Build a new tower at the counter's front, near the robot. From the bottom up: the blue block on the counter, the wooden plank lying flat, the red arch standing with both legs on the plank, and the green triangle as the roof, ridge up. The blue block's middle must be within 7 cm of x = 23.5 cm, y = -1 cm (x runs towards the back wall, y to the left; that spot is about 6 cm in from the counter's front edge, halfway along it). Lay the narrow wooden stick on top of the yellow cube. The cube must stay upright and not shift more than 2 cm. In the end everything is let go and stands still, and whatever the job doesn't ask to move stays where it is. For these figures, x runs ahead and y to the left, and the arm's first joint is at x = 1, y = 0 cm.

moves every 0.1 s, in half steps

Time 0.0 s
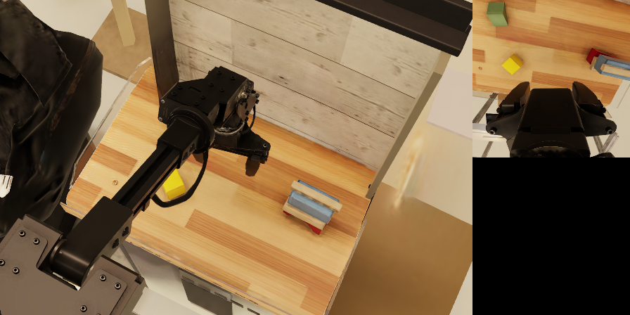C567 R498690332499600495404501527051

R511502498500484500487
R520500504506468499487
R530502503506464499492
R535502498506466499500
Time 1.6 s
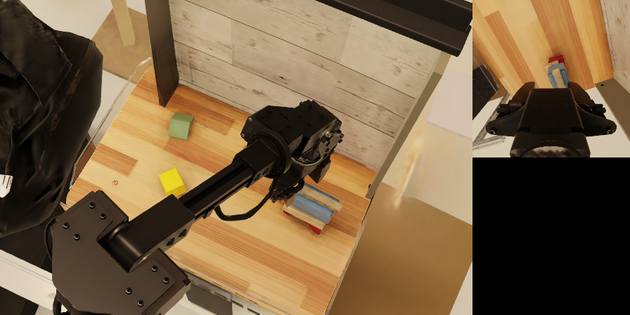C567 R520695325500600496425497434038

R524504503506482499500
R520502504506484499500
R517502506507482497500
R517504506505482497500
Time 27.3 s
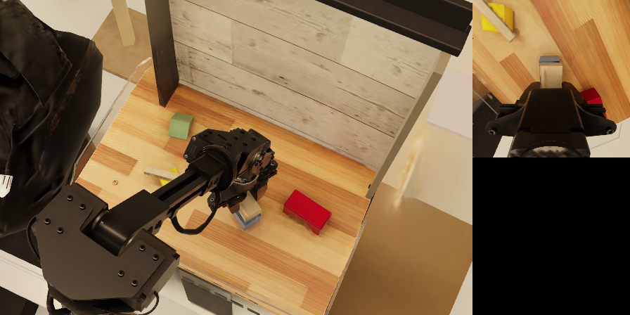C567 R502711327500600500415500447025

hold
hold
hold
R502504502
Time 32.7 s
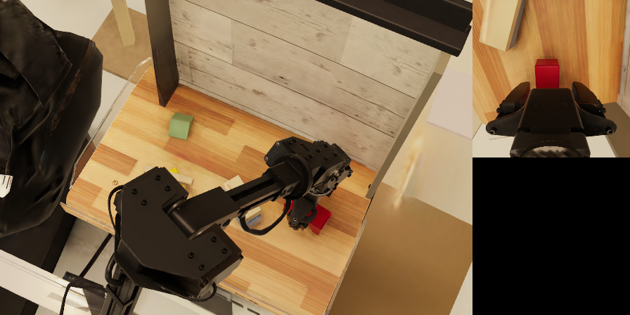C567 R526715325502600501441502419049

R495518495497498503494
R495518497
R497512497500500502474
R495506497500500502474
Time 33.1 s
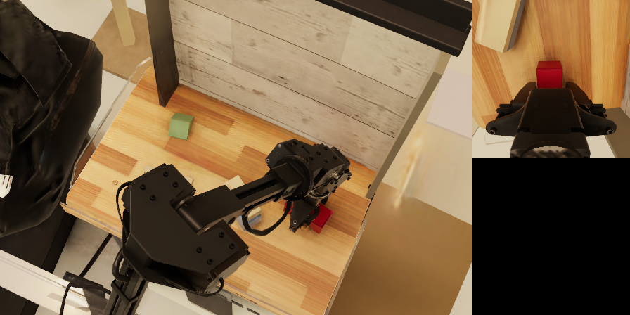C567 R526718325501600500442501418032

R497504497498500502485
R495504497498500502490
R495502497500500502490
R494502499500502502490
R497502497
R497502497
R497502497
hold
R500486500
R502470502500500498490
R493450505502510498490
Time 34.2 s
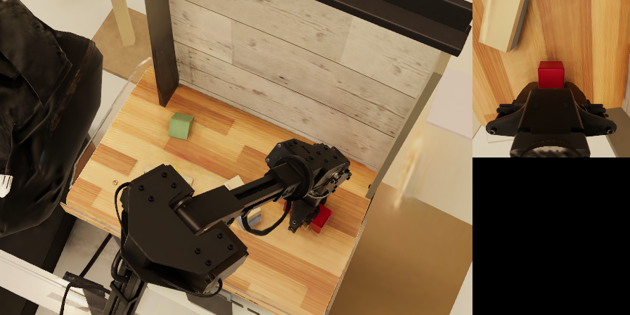C567 R525716325500600500441500419030

R482436508502522498490
R456430513502526498490
R431432516502524498490
R429452517502518498490
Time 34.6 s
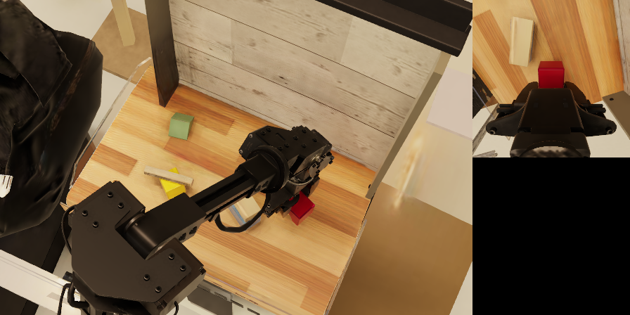C567 R518706325499600500426499432030

R441472516503510497490
R452484512502508498490
R461488512502506498490
R469488510503504497490
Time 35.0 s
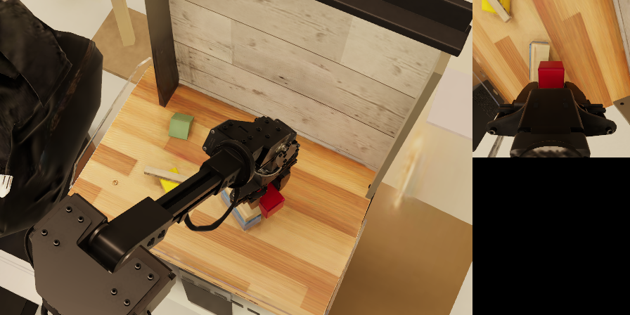C567 R508703327499600500420499440030

R481490510
R486494509502504498490
R486500507502508498490
R484502507502508498490
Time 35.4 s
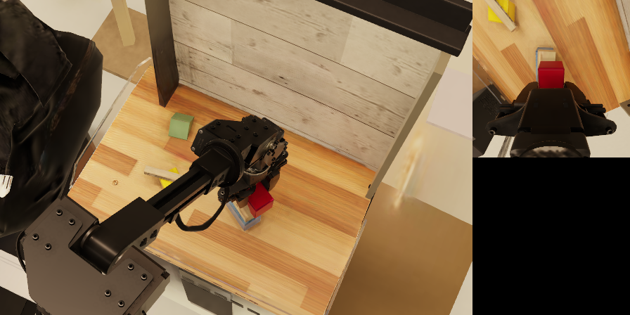C567 R505703327499600499418499443030

R484500509502508498490
R484500507502506498490
R486500507502506498490
R492498507
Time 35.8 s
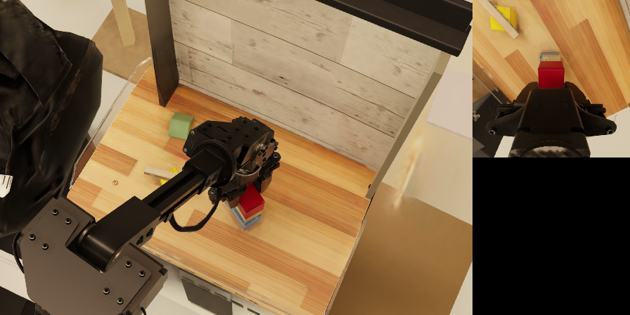C567 R503705327499600499415499448030

R496496507
R499494506
R499494506
R499494506
R499494506
R499494504
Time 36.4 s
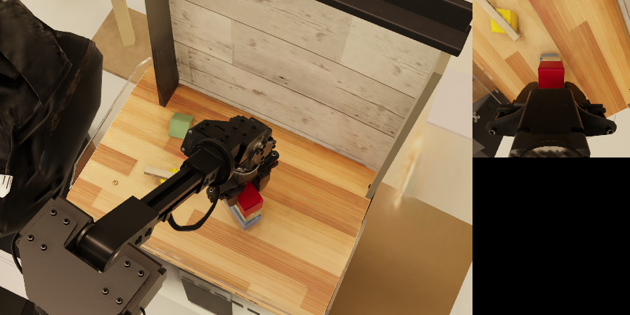C567 R503704328499600500415499448030

R499496504
hold
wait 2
R500506500
R500512498
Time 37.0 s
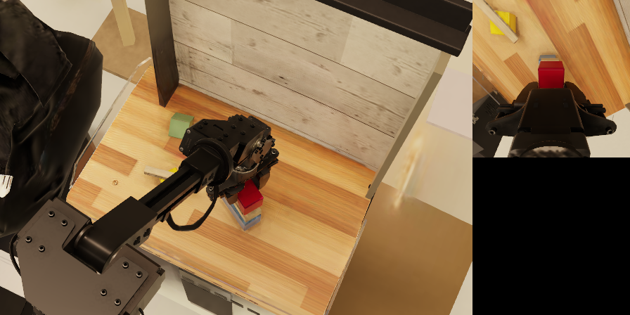C567 R503704328500600501415501448030

R499516496
R497516495
R501516494498502502490
R506516493
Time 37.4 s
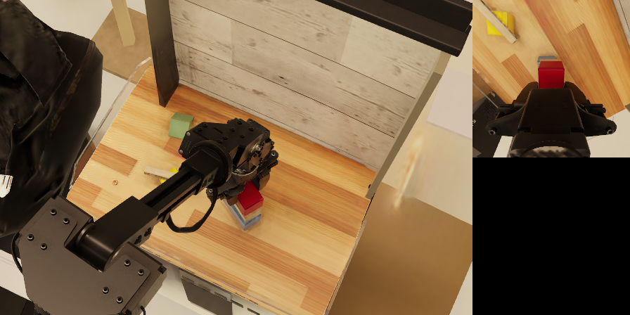C567 R503706328501600502415502448030

R504512493496502501515
R501508494498502502515
R501508496498502502511
R501508494
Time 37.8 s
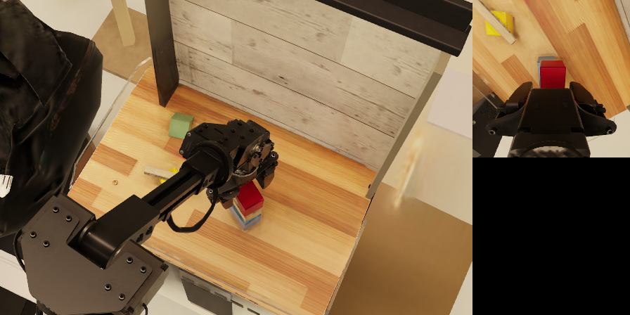C567 R503706328501600502414502448044

R501506494
R501506496
R501504496
R501504496
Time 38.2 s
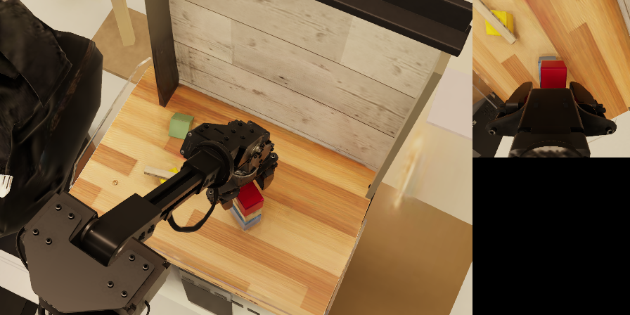C567 R503707328501600501414501448044

hold
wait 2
R500476500
R500454500
R487450522502514500507
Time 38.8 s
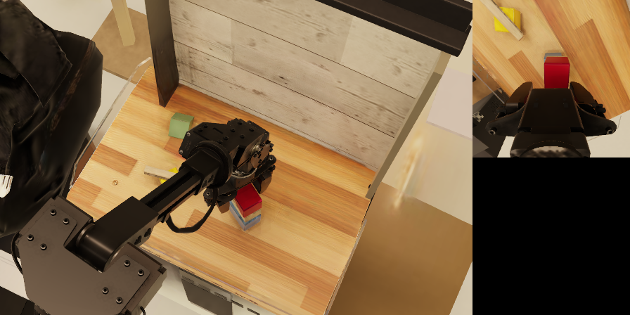C567 R502704327498600498412498452045

R476454546507528497507
R460476559504528499500
R450488569502524500500
R457496558502516500500
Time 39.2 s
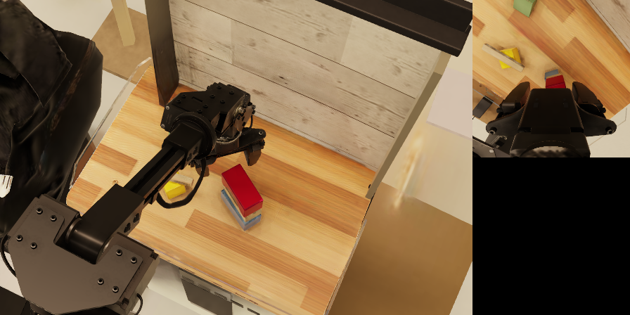C567 R496700337499600500404500474051

R453506555500514500500
R452510559500522500500
R457508554500516500500
R458516552502514500500
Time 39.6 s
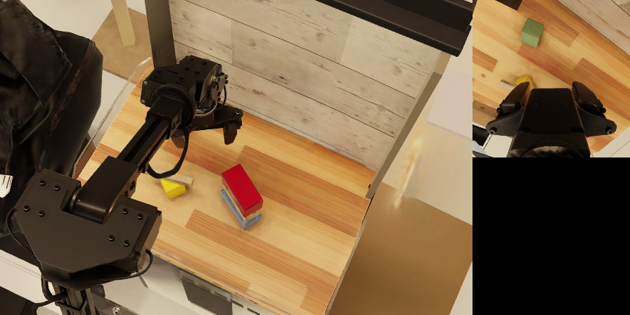C567 R489702346499600500400499491051

R457522558502520500500
R460520553502518500500
R466526542502514500500
R471524537502516500500
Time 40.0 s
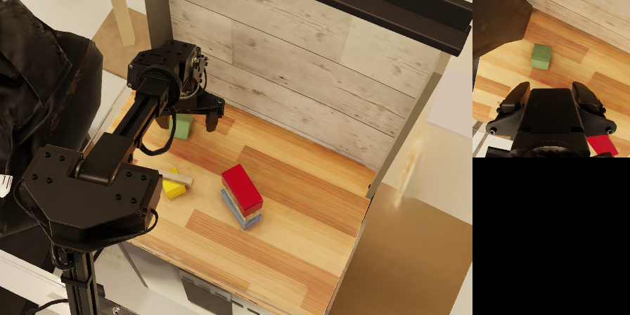C567 R484707354499600499400499507051

R477524532502514500500
R478518528502510500500
R484512519
R488510516502506500500
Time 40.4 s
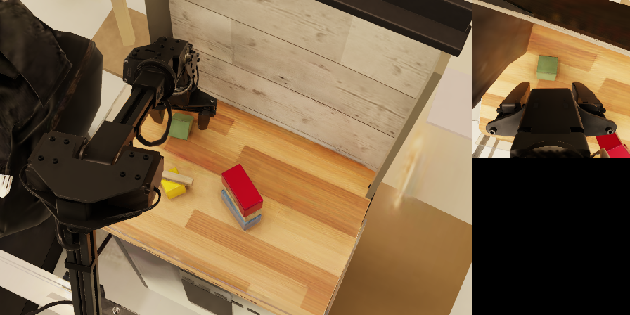C567 R482711357499600498401499515051

R491512514504510501500
R491512512504512501500
R489512512504510499500
R489510512502510498500
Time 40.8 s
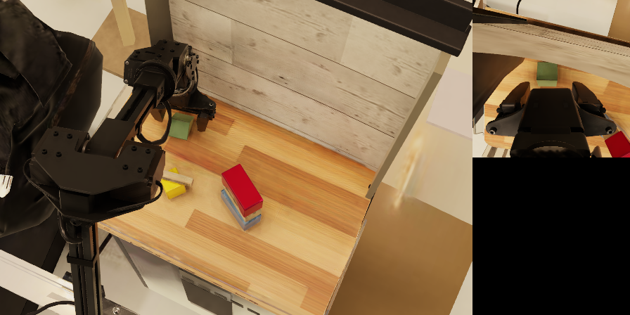C567 R481714358499600500403499525051

R490512510502508500500
R492506508
R492498508
R494496509
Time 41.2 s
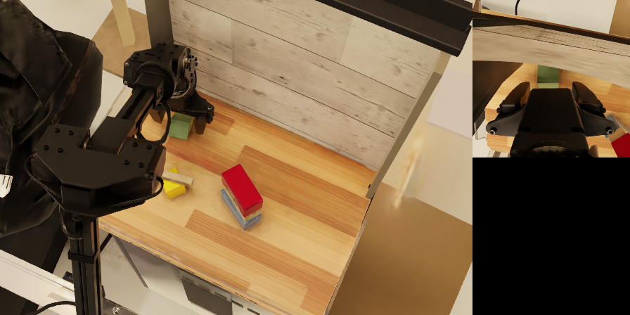C567 R481715358499600499404499527051

R494496509
R492498508
R494496509
R494496507
R497498503
hold
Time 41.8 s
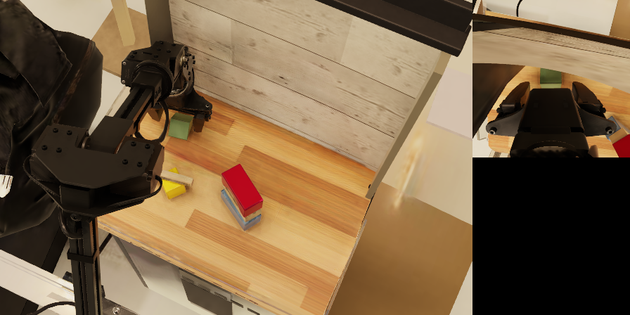C567 R480715359499600500404499527051

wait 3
R500506502
R499510504
R500514502
R498518498
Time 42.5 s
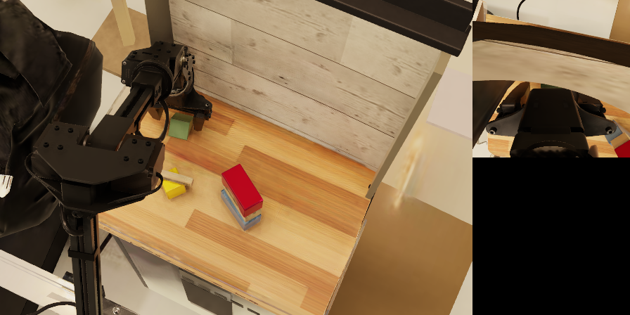C567 R480716360500600501404499527051

R499518496
R499520494
R499518494
R499520494496500501492
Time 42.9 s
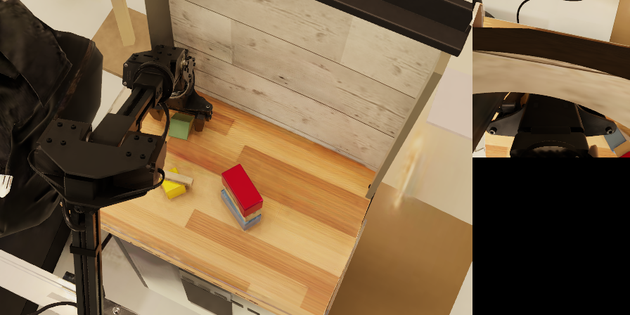C567 R481718360500600502404499527051

R499520496496500501492
R499516496498500502495
R499508496498500500474
R501504496498500500475
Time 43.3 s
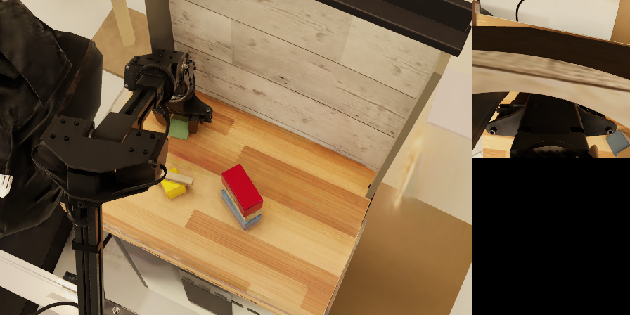C567 R480721360500600501404499527031

R501502496498500500486
R501504496498500500490
R499504494498500502490
R499502496498500502490
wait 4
R500488500
R502470502
R508452493500486500490
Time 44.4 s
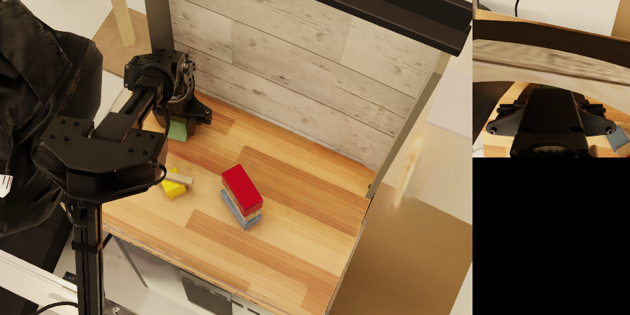C567 R480720359499600499404500527028

R515436489502470498490
R530422476506466499490
R540418458504466499490
R549432443502472498490
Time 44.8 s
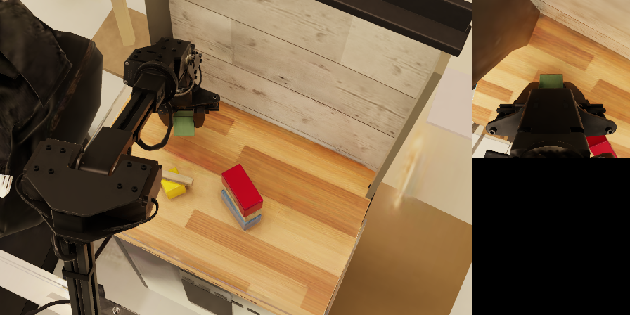C567 R484706354499600500400499498028

R551448444504476499490
R544464450502482498490
R544470448502484498490
R546472440500478500490
